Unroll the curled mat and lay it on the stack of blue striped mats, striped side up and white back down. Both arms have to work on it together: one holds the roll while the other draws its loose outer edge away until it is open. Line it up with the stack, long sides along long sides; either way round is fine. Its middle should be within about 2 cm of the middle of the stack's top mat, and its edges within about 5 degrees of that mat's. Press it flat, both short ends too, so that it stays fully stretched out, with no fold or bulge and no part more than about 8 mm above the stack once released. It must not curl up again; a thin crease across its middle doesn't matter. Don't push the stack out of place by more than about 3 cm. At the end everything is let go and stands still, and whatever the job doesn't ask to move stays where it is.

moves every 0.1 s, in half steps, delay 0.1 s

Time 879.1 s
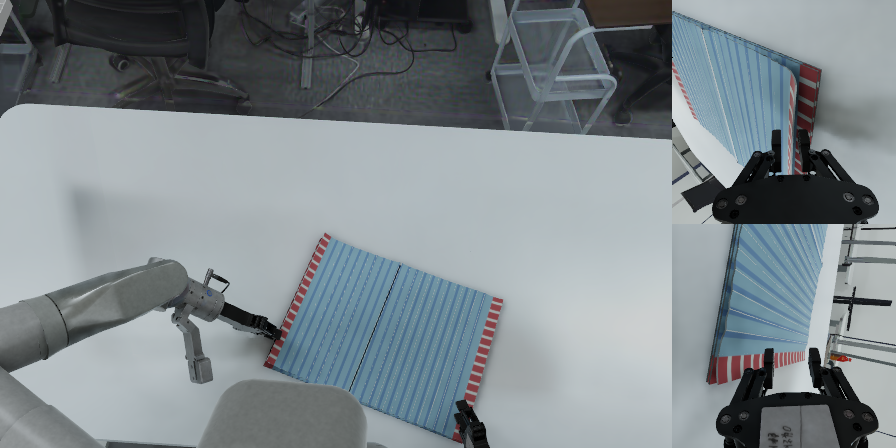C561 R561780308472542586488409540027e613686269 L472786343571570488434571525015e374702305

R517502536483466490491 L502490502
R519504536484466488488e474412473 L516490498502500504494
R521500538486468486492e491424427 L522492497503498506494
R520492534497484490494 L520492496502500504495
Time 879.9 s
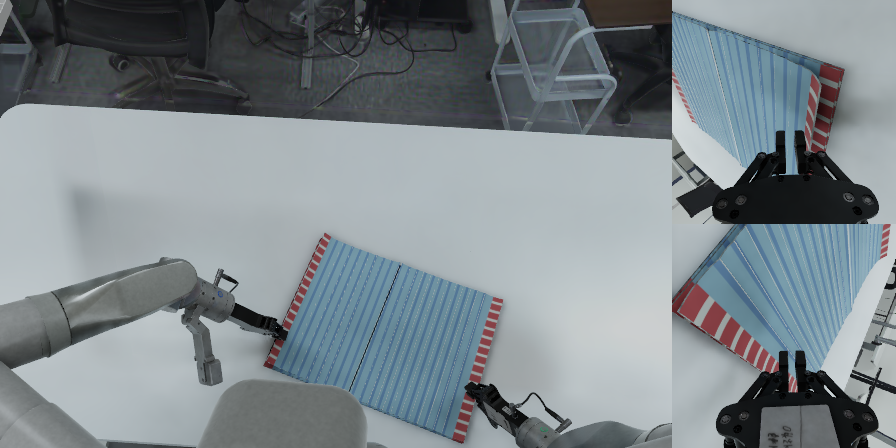C561 R565782317451562562463421549006e606664268 L477784342567574490430567526008e376701307

R509498521495488495494 L514496496502502504492
R508500517495488495494e504498471 L514496498502500502492
R510498519495488493500e508502467 L514496498
R506498517498492496500 L510496499500500502500
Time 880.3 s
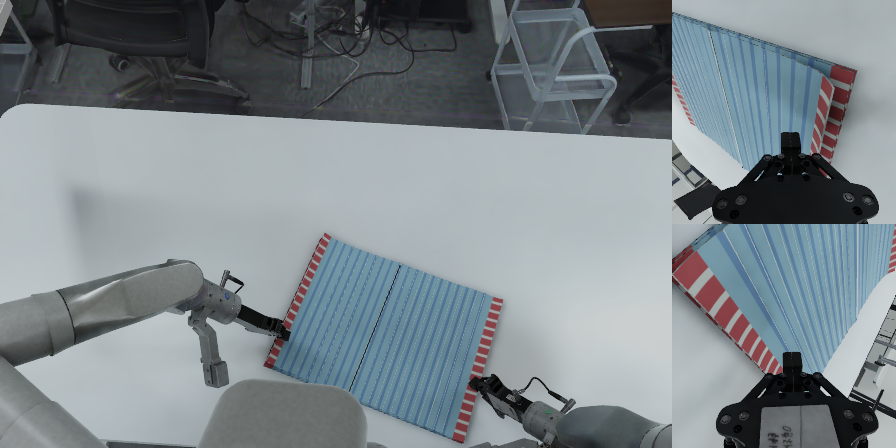C561 R567783320449567554455426549000e606662264 L480784341565575491429565527000e377700308

R502496514 L506496499
R501500504e505506489 L502496502
Re505506489
hold
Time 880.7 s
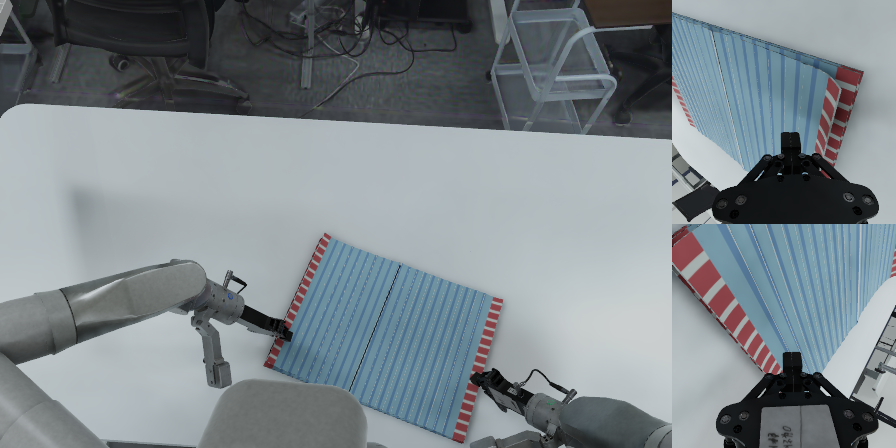C561 R567782321448567553454426548000e607663261 L480783341565576491428565527000e377700308

hold
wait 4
R500510502 L496510502
R500520500 L492518503
R498522500e519534473 L492522501
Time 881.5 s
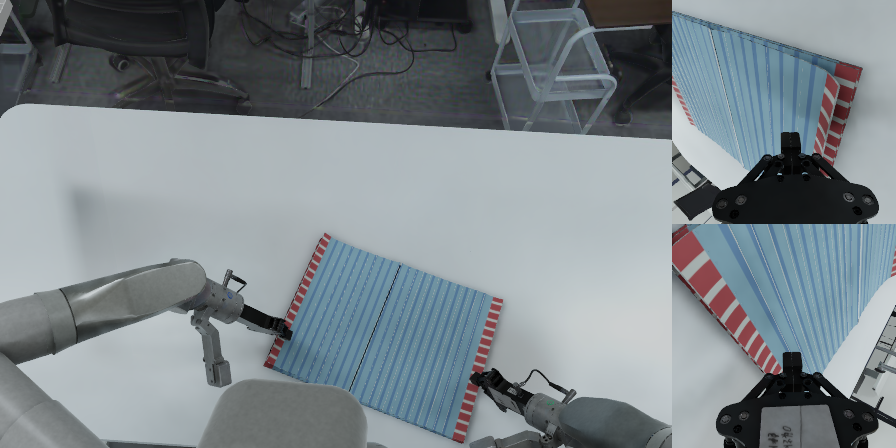C561 R567784321448567554454425548000e608665260 L480784342565576491429565527000e377700308

R498514500e516528466 L494514499
R499506504 L494512499
R501510504 L494514501
R500516502 L492518499
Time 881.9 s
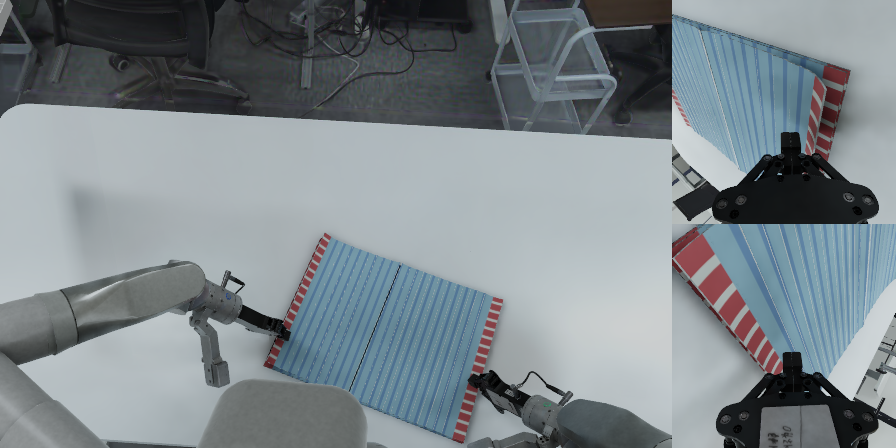C561 R567787321448567553454425548000e611670256 L478786343565575491429565527000e377701308

R498516500e510526483 L492518499
R498512500e510522481 L494516499
R498504502 L498510498
L500506498
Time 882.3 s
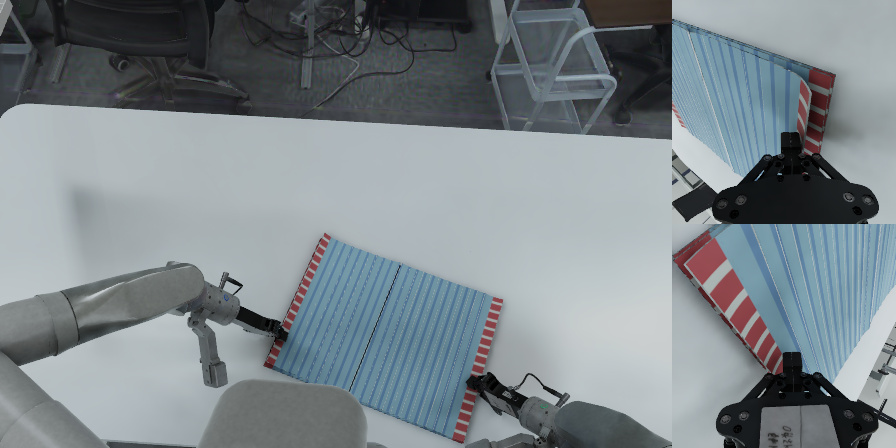C561 R567789321448567554454425548000e612673254 L477789343565576491429565527000e377702308

hold
hold
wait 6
R500504500 L500504500
R500508500 L498508500
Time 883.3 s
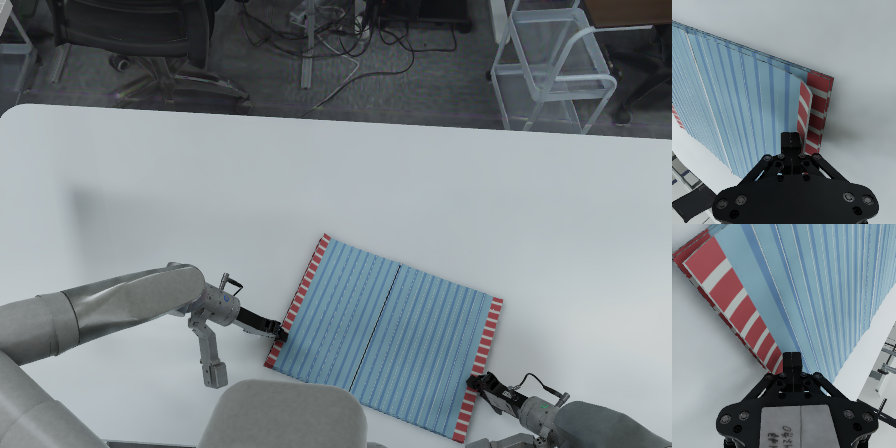C561 R567790321448567554454426548000e612674254 L477789343565576491429565527000e377702309

R500510500 L498510500
R500510500 L498510500
R500510502 L498510500
R502510502 L498510500
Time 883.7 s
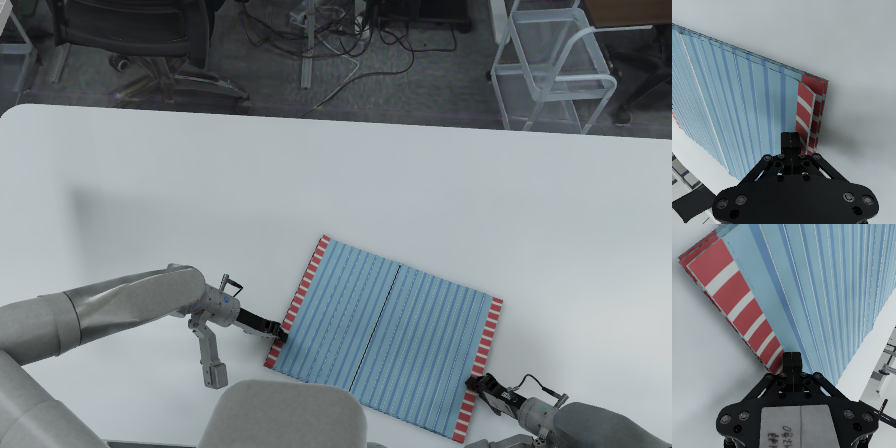C561 R567791321448566554454425548000e613676254 L477791343565575491429565527000e378703309

R500500500 L500500500
R500500500 L500500500
R502498500
R502496498
